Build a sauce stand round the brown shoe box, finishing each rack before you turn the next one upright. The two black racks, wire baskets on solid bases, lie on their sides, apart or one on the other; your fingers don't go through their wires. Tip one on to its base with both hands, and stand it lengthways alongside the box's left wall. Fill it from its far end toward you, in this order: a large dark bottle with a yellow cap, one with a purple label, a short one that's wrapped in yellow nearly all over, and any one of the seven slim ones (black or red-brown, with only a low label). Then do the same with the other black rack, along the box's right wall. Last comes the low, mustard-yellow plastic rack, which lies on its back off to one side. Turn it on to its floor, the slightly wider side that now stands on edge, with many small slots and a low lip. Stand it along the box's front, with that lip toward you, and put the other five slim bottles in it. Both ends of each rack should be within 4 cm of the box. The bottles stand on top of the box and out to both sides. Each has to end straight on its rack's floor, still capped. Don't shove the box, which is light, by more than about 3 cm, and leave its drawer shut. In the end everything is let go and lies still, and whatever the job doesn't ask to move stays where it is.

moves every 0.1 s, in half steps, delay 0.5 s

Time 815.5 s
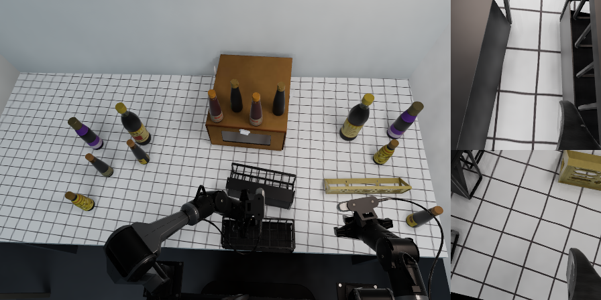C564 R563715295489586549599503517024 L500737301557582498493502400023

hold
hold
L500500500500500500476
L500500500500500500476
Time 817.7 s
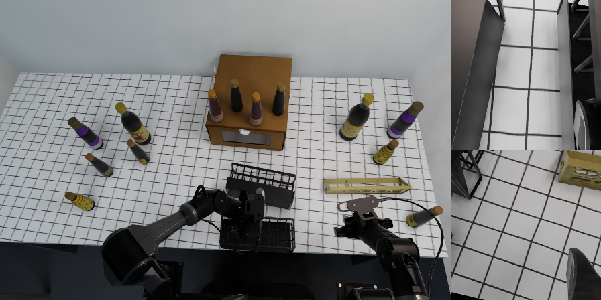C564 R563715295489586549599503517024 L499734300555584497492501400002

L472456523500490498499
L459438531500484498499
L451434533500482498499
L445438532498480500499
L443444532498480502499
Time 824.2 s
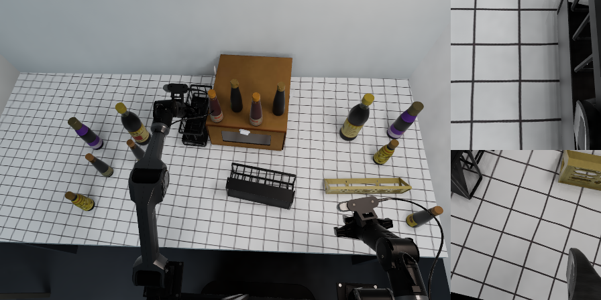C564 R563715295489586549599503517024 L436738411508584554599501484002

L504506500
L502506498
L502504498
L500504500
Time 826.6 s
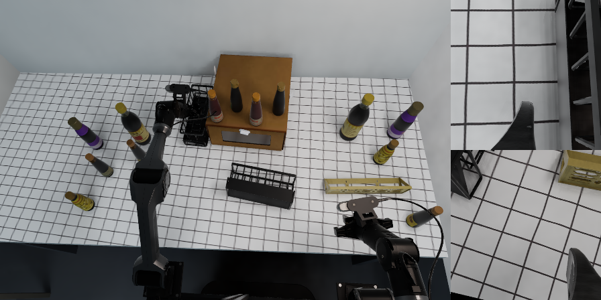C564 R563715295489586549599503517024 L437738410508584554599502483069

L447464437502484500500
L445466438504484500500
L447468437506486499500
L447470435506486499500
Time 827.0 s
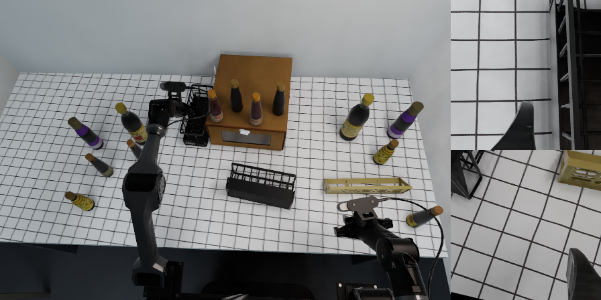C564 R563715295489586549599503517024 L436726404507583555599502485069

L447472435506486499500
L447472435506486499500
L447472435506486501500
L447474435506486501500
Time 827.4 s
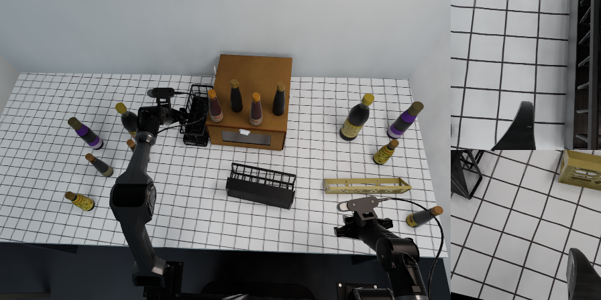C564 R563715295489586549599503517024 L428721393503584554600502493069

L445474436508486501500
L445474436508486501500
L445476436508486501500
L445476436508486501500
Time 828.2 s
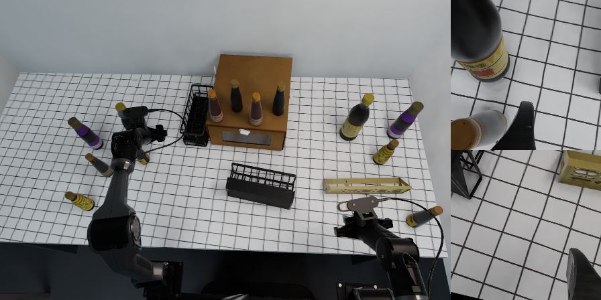C564 R563715295489586549599503517024 L411712371493582557600502509069

L473494469506490499500
L477496472506492499500
L486496481506494499500
L487502489506496499500
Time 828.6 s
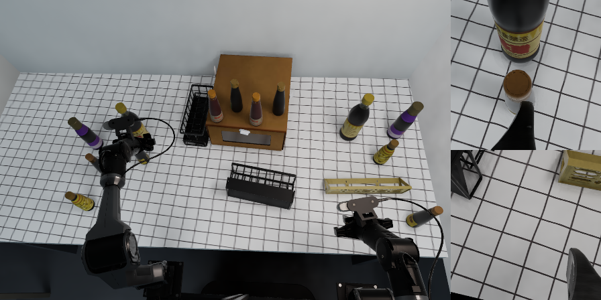C564 R563715295489586549599503517024 L403709362488580559599503516069

L487506495506496499500
L485508496504494500500
L485510496504494500500
L485510496504494500500
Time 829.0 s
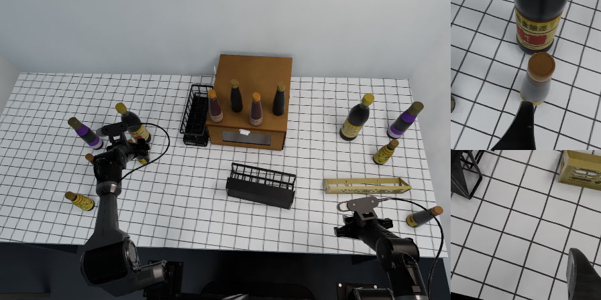C564 R563715295489586549599503517024 L399709357485579559598503521069

L483510496504494500500
L488506497
L492502499
hold
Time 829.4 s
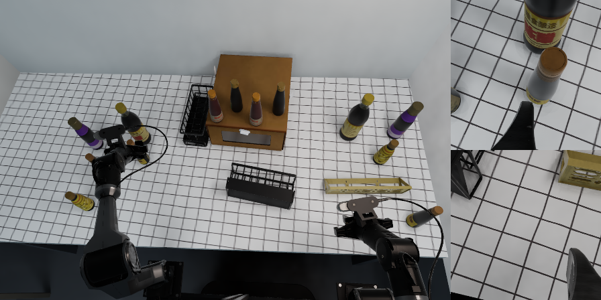C564 R563715295489586549599503517024 L397710356484578560597503523069

hold
hold
L494520517
L488536534
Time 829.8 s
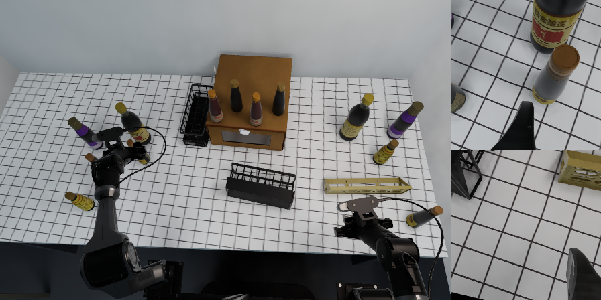C564 R563715295489586549599503517024 L395711356483578560597503525069

L487550544
L489554543
L490542539
L493524529
L495516525
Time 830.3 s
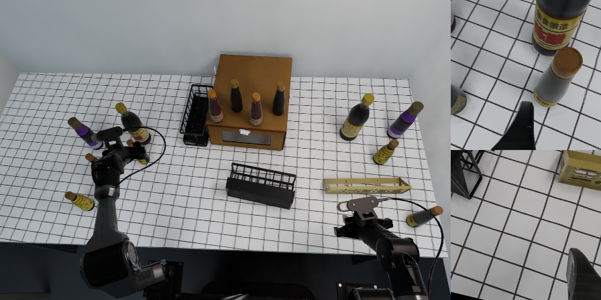C564 R563715295489586549599503517024 L394712357482577561597503525069

L497514525
L497514525
L496514523
L498512520
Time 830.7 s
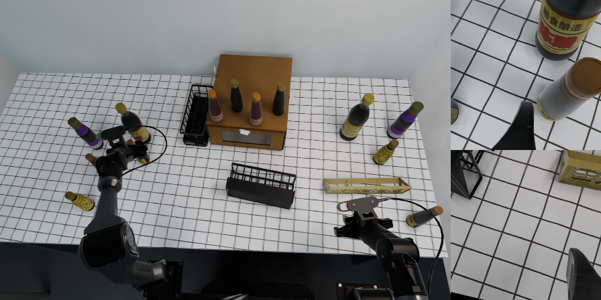C564 R563715295489586549599503517024 L392721362482578560597502526069

L498510518
L498510518
L498510518
L500506514
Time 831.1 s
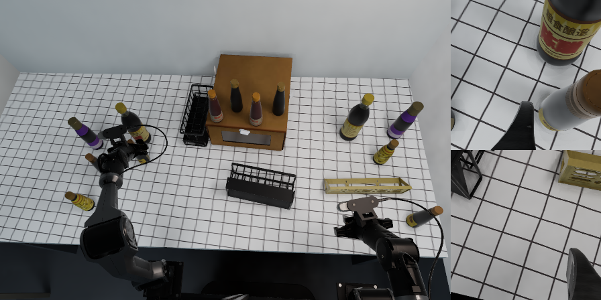C564 R563715295489586549599503517024 L392724365482578560596502526069

L499500510
L501498508
L501498508
L501498508
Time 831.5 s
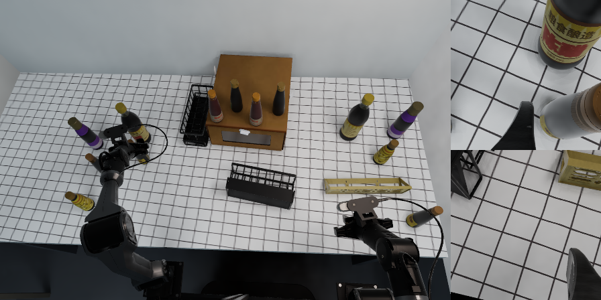C564 R563715295489586549599503517024 L391726367482578560596502526069

L501498508
L501498506
hold
hold
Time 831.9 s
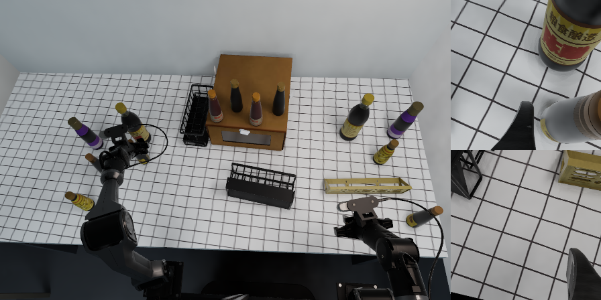C564 R563715295489586549599503517024 L391727368482578560596502526069

hold
hold
L502500500502500500460
L502500500502500500460
L502500500500500500460
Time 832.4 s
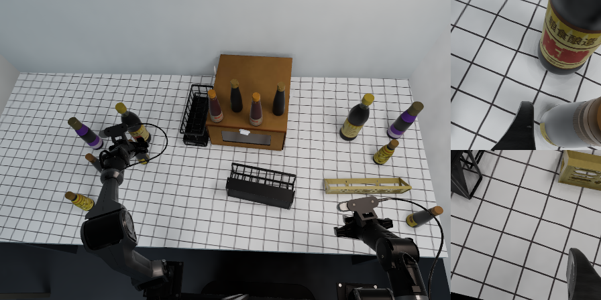C564 R563715295489586549599503517024 L391727368482577561597502526069

L502502496500500500464
L502502496498500500475
L502502496498500500476
L502502496498500500476
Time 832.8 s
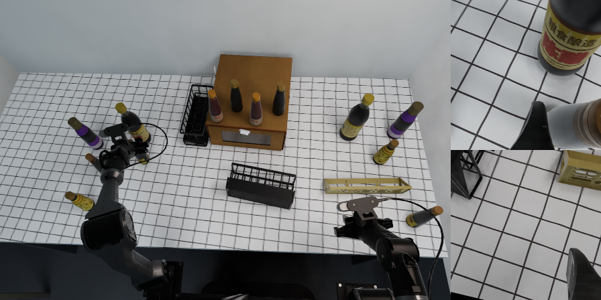C564 R563715295489586549599503517024 L390726369482577561596502526046

L502502496
L504476496502502500490
L507448493
L525442487502508502490
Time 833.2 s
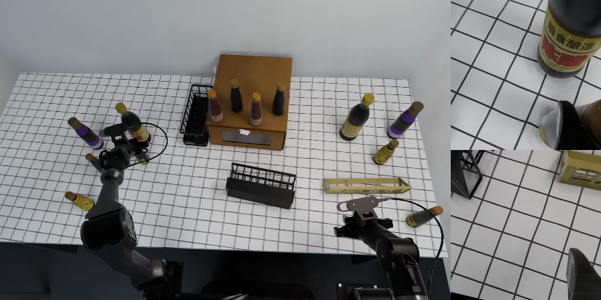C564 R563715295489586549599503517024 L391726369482577562597502526024

L539436486506512501490
L555442486508516503490
L564456479508518503490
L570470474506518501490
L569476472504518500490
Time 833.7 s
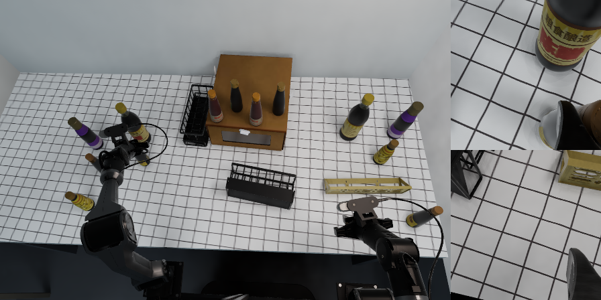C564 R563715295489586549599503517024 L392725367483578560597501525024

L569476472506518499490
L570476474506516499490
L570478474506518499490
L568482475506518499490
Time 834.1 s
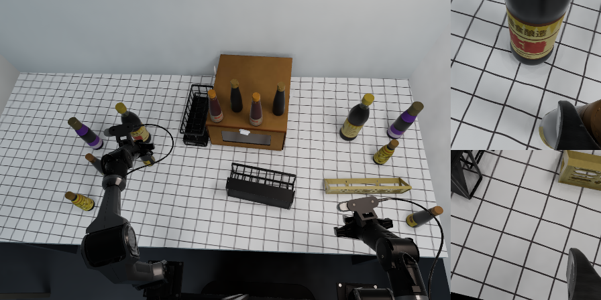C564 R563715295489586549599503517024 L401719363488578562598502517024

L545482485506512501490
L541486488504510502490
L537488490504510502490
L537488488506510501490
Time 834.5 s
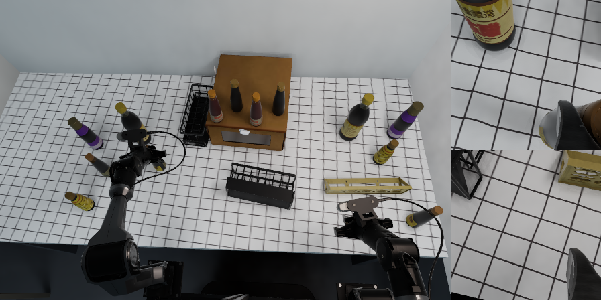C564 R563715295489586549599503517024 L412718357495578562600502507024

L527488493506510499490
L520490498506506499490
L514492502508506501490
L515494504508504499490
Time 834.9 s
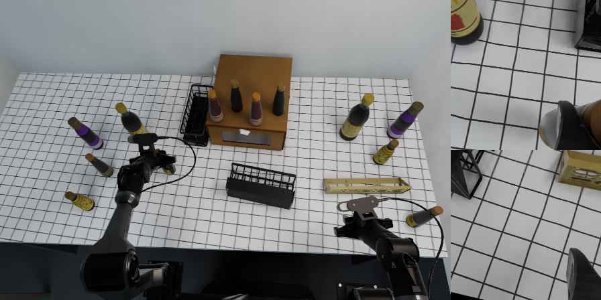C564 R563715295489586549599503517024 L421718353500578562600501499024

L513494507508504501490
L511492509508504499490
L511492509510504499490
L509492509508504499490
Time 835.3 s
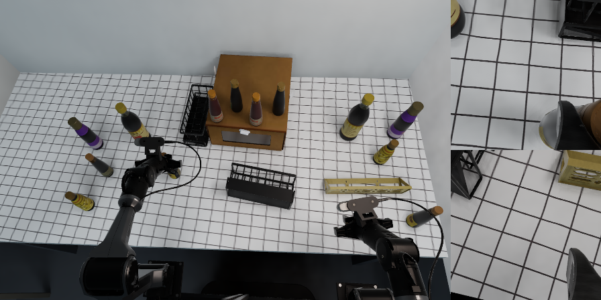C564 R563715295489586549599503517024 L426720350502579561600501494024

L507488509508502499490
L505484512508502499490
L503484512508500499490
L501484512510500499490
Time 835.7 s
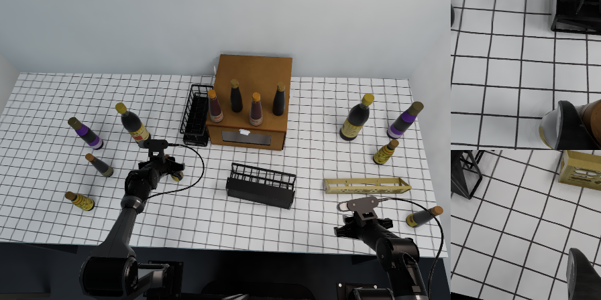C564 R563715295489586549599503517024 L428722349504580561600501492024

L501484512508500499490
L501482514508500501490
L501482512508500499490
L501484510506500499490
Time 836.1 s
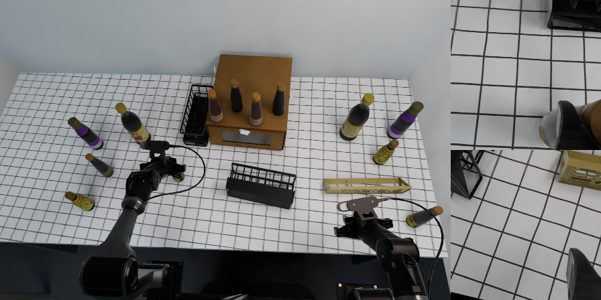C564 R563715295489586549599503517024 L428722349505580560600501491024

L499486508
L499490506
L498496502
hold
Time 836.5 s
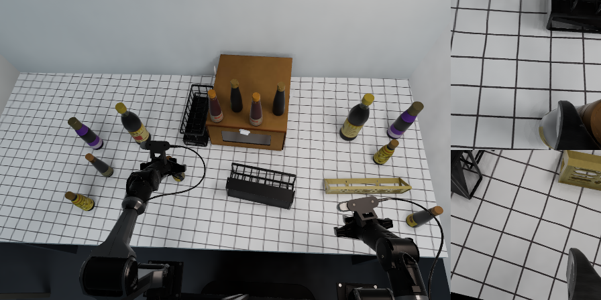C564 R563715295489586549599503517024 L429722349505579561600501490024

hold
hold
L500508500
L500514502
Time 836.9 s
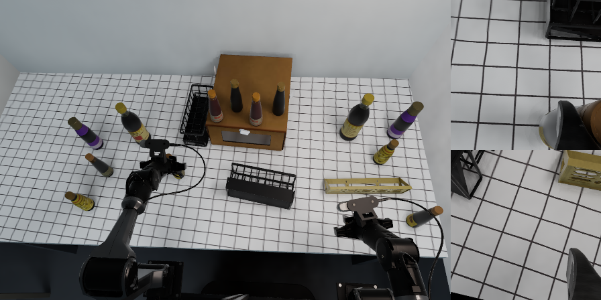C564 R563715295489586549599503517024 L429721350505577563600502490024

L500520504
L498528502
L498534500
L498536498
L500530498
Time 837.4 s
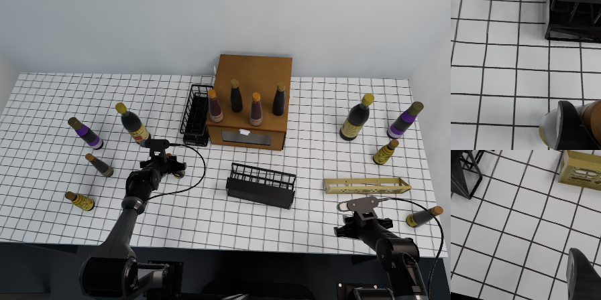C564 R563715295489586549599503517024 L429720351505577564600501490024

L500524496
L500518496
L497518494
L497518494
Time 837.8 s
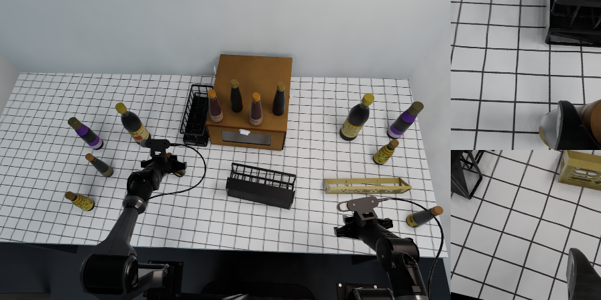C564 R563715295489586549599503517024 L429722352505576565599501490024

L499518494
L500514496
L500508498
hold
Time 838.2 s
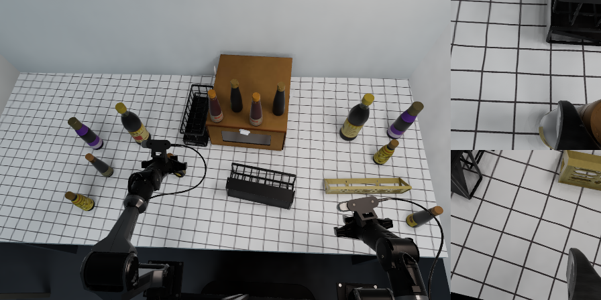C564 R563715295489586549599503517024 L429723352505576565600501490024

hold
hold
L500500498500500502540
L500500498500500502540
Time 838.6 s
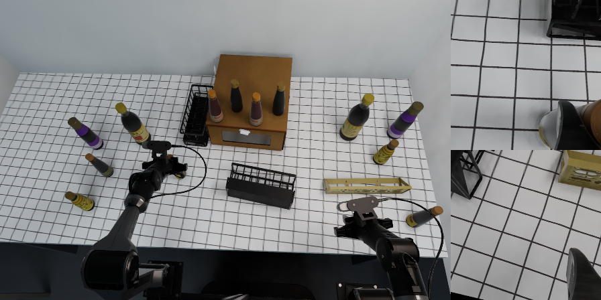C564 R563715295489586549599503517024 L429725352505577563600501490024

L498500500500500500540
L500502496498500500540
L500504496498502500533
L502504496498500500519
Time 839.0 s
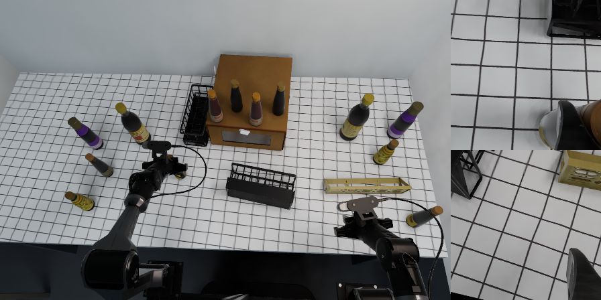C564 R563715295489586549599503517024 L429725352505577563600501490027

L502502496498500500506
L500502496
L500502496
L500502496
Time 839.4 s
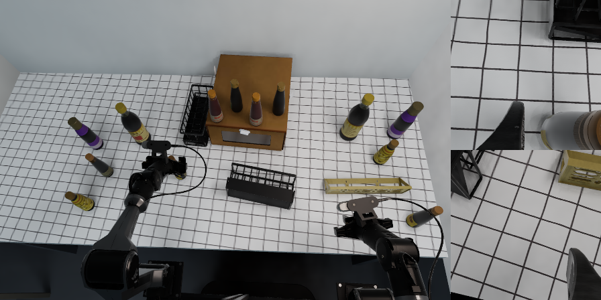C564 R563715295489586549599503517024 L429725352505577564600502491086

L498484482
L496464466
L492452461502498500500
L486450461
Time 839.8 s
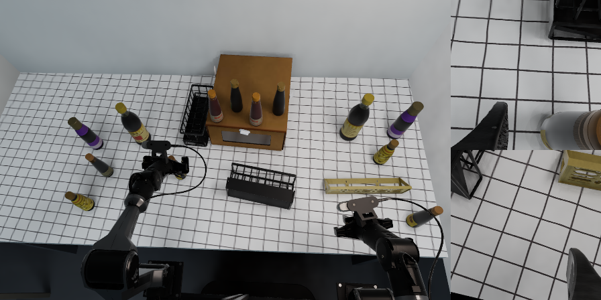C564 R563715295489586549599503517024 L429725352505577564600502491098

L468456487510490501500
L455462509518486502500
L444470536526482503500
L439476551533480505500
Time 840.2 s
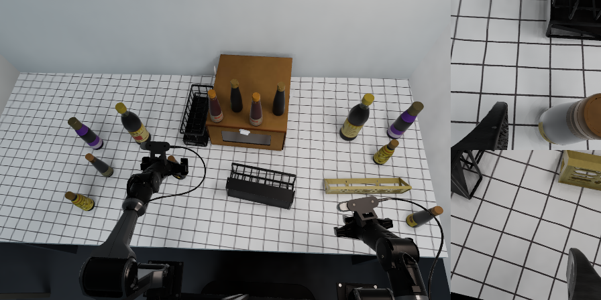C564 R563715295489586549599503517024 L429721349505576564600502490098

L436484561535478504500
L434496563535480504500
L432506562535480504500
L432512558537482504500
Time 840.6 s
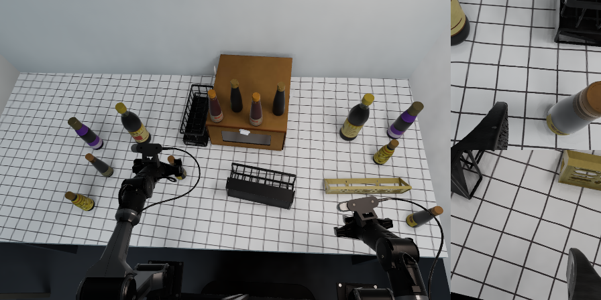C564 R563715295489586549599503517024 L424714347501573569600502495098

L433520551539482506500
L434524545541484506500
L439528533541486506500
L446530524539488504500
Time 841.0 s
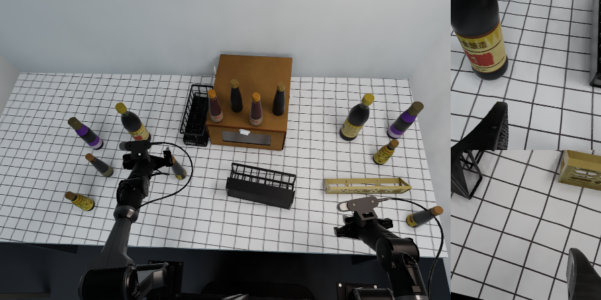C564 R563715295489586549599503517024 L414712356491559580600505507098

L467518514528492503500
L473516509524494501500
L475518507524496501500
L474522505522496502500
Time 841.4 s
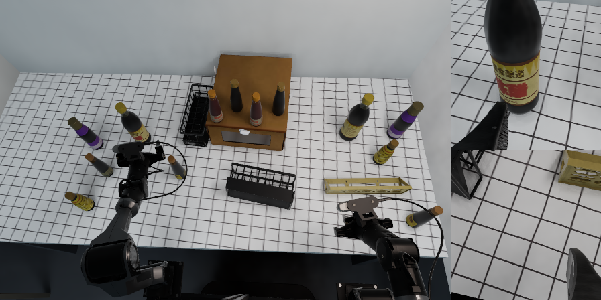C564 R563715295489586549599503517024 L404717363482542589598505518098

L481518510518498502500
L488512515512498501500
L490508517508500501500
L490504517508500499500
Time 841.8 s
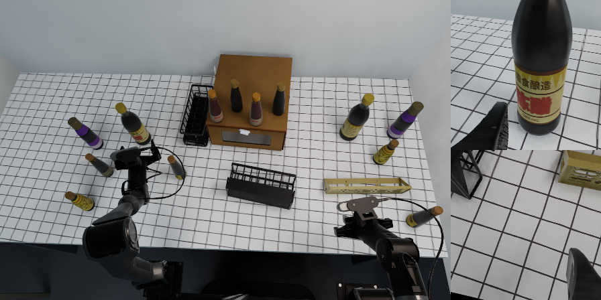C564 R563715295489586549599503517024 L398721366477528593597504523098

L490502519508500499500
L490502519508498499500
L492502519508498501500
L493498513506500501500
